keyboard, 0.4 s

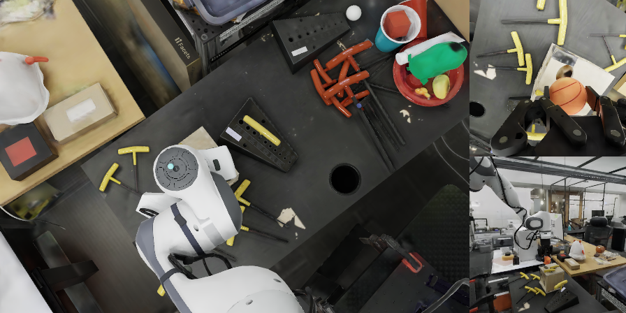R -68 1177 107, 3 100 3, -88 1 47, 59. Camera 1387, 1 99 14, 100 -1 0

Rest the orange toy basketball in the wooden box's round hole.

> a1 f2 s1 x40
